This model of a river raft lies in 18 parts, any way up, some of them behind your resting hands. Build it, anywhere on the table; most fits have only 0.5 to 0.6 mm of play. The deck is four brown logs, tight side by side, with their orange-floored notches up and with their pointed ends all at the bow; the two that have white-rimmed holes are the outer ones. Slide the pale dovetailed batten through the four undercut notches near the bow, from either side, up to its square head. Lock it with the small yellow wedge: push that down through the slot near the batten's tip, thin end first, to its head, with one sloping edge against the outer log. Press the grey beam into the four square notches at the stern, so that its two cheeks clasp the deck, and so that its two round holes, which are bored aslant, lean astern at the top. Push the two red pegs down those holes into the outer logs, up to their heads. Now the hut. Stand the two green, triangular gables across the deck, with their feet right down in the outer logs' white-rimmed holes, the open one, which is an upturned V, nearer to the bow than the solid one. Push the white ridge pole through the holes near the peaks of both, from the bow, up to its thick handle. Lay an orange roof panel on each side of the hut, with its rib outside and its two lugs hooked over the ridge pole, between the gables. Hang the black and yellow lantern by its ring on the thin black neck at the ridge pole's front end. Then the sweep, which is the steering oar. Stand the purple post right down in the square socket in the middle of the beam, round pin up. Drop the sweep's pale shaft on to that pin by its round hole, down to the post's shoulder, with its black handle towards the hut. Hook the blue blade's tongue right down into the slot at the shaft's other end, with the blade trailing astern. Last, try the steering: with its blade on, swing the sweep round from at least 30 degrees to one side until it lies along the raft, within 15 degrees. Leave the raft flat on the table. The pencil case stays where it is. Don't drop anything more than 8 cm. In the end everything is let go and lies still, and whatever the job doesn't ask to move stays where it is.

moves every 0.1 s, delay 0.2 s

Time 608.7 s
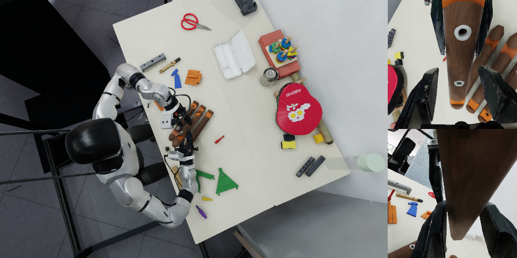C579 R488712290492473596581442490030e479705207 L490717291547572449419558507044e431698342

L504506496
L503505497
L502503498501499499473
L501501500501499499473
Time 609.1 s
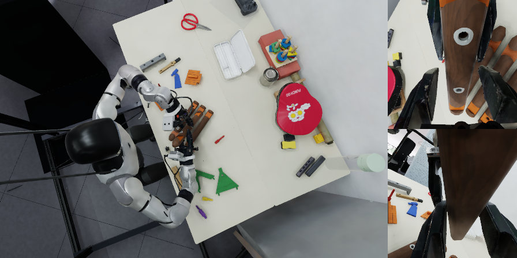C579 R488712290492473596581442490030e479705207 L491719290547572449419558507044e432699341

L500500500500500500484
L500500500500500500488
L500500500500500500488
L500500500500500500488
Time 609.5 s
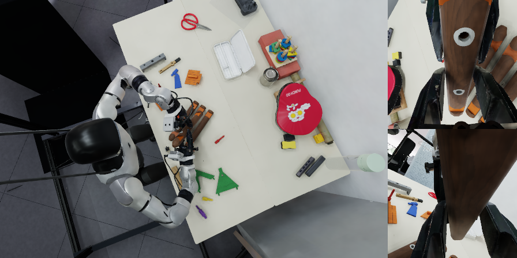C579 R488712290492473596581442490030e479705207 L491720290547572450419558507030e432699341

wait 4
R500500500500500500514
R500500500500500500511
R500501500499500500507
hold
hold
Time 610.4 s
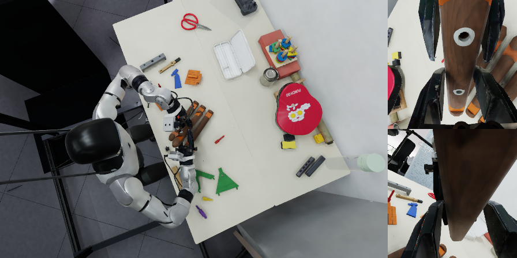C579 R488712290492473596581442490040e479705207 L491720290547573450419558507030e432699341

R501502501
R504506496
R507510491
R508512488501500501505
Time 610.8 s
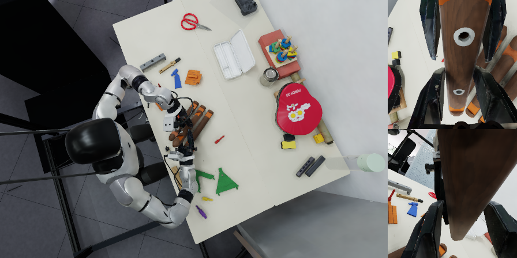C579 R488712290492474596580441491040e479705207 L491720290547573450419558507030e432699341

R507511488501500501505
R506510490
R506508491
R505507493
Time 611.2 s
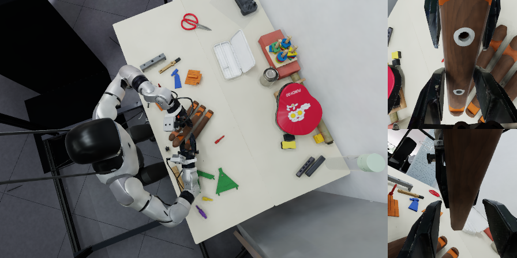C579 R490716286491474596581441491044e478707208 L491720290547573450419558507030e432699341

R505506493
R504506493
R504506493
R503505495
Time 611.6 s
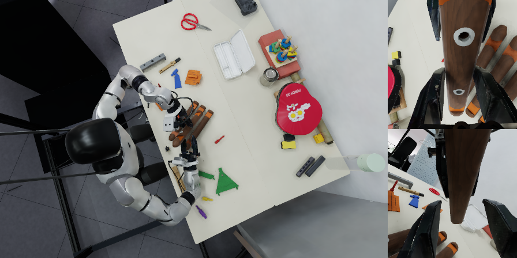C579 R492718284491473596580441491044e478709209 L491720290547573450419558507030e432699341

R502503497
R502502498
R501502499
R501502499
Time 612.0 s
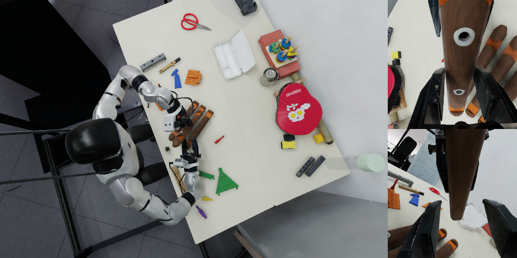C579 R492719283491473596580441491044e478709209 L491720290547573450419558506030e432699341

hold
hold
hold
hold
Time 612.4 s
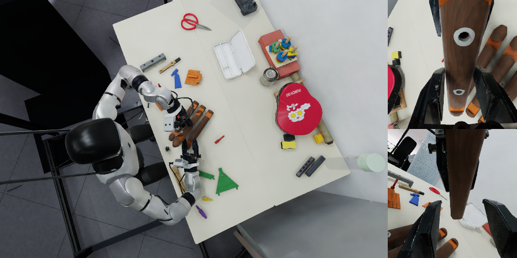C579 R492719283492473596581442491044e478709209 L491720290547573450419558506030e432699341

hold
R505502492495503505500 L502496500505502501490
R510504484491506511500 L504493499510503503490
R516506474487509516500 L507500500516504506490
R518507470488509517500 L509511502519503509490
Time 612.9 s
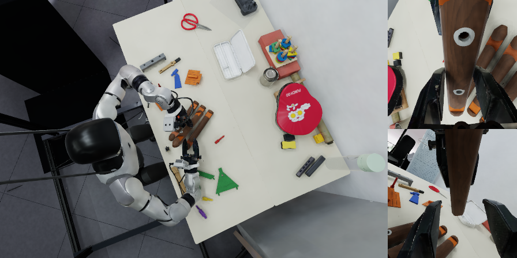C579 R494720280496478598583445491044e477707206 L492717289546574452419558512030e435697340

R513505479492506512500 L507513504514501507490
R513506478493506511500 L508516505513501507490
R515506474492506511500 L510517504513502506490
R517506471492506510500 L512515502513503505490
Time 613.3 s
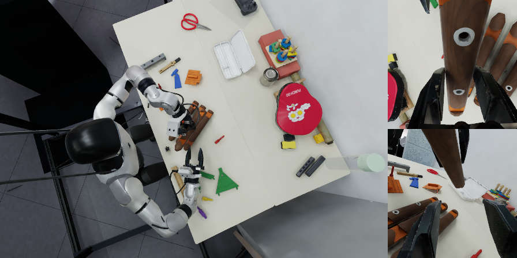C579 R499723272507490599590459489044e476699200 L494720290539585464416548524030e443692336

R518506471492506511500 L512519504514502505490
R519507468492506511500 L513521504515502506490
R520507467492507511500 L513521503515502505490
R520508467491507512500 L514523504516502505490
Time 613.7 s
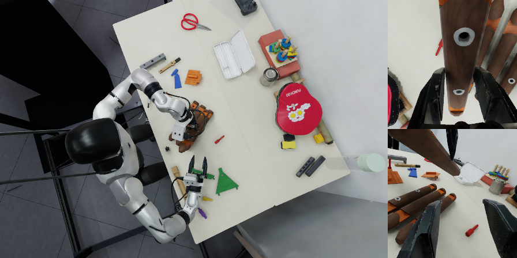C579 R506725261515502599594469486044e474695197 L498725289532592476415539535030e448691332

R521509464490508512500 L514525505517503506490e517492479
R519508467490508511500e491491492 L513522505515503505490e515492480
R519508467490508512500 L514526506516502506490
R520506468489508513500 L512529505516502507490
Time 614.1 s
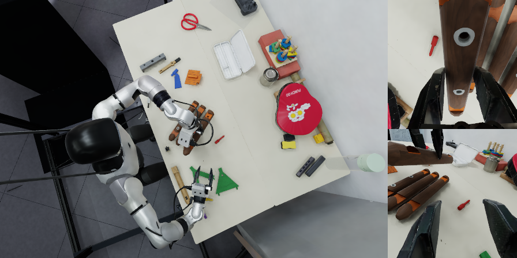C579 R512728250522514597596481481044e471690195 L503732289526596491415527545030e455690324

R517503475492506510500 L511522506514502505490
R513504479492507510500 L511519510515501504490
R511504482491506509500 L510517509515501504490
R510503482491506509500 L509517507514502504490
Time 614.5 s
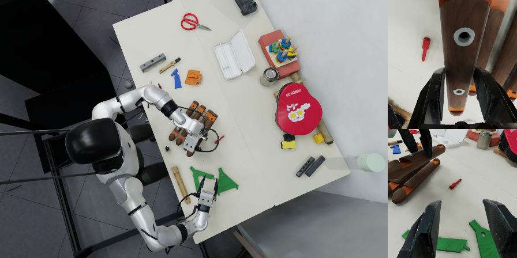C579 R517730242526527593597492476044e470687194 L507741289519598505415514551030e459690315

R506504488494504507500 L507511510511501502490
R503503491496503504500 L505509511508500501490
R502501494497502501500 L503508509507500501490e502497491
R502499495 L502509506506500501490e502498490
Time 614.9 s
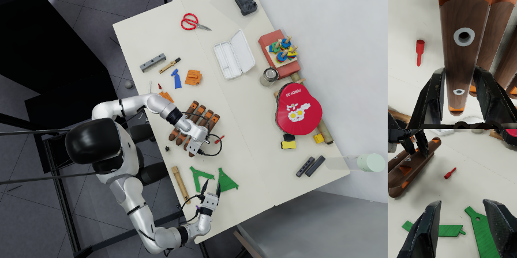C579 R519731238527535589596499471044e469685193 L509746288516598515417505555030e462692308

R501500497 L501510506505500502490
R502500497 L501509506505500501490
R501500498 L501509506505500501490
R501500498 L501508506505500501490
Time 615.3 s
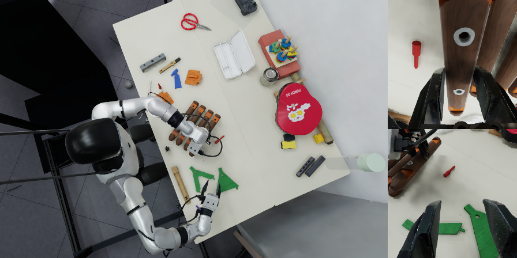C579 R520731238528536589596499470044e469685193 L509749289515597519418502557030e462692305

L501505506504499501490
L501502507503499500490
L501500507
L500501507
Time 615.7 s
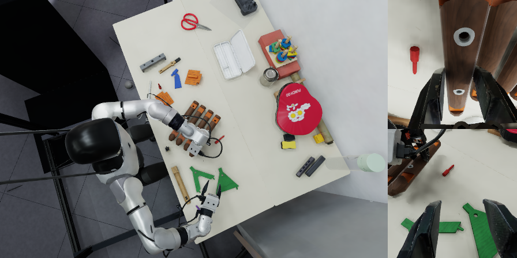C579 R520731237528537588595498470044e469684193 L509751288514597520418500557030e462694303

L501500507
L501500507503499500490
L501500505
L500500503
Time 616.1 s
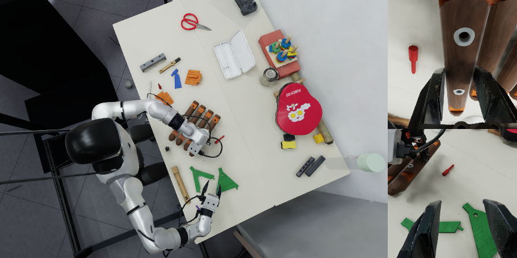C579 R520731237528537588595498470044e469684193 L509751289514597521418499557030e462694303

hold
hold
hold
hold
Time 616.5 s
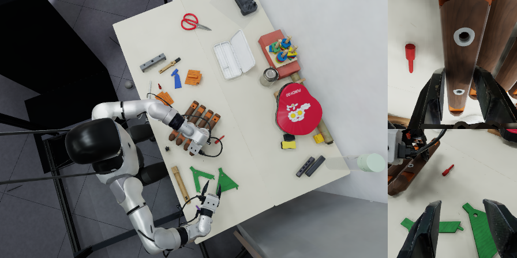C579 R520731237528537588595498470044e469684193 L509751290514597522417499556030e462694303

L501505501
L502511501
L501510501
L500511500
L500510500
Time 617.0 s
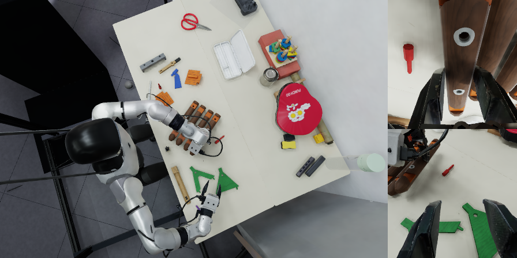C579 R520731237528537588595498470044e469684193 L510753290514596523417499556030e462695302

L500512501
L500509500500500500490
L500508500
L499508500
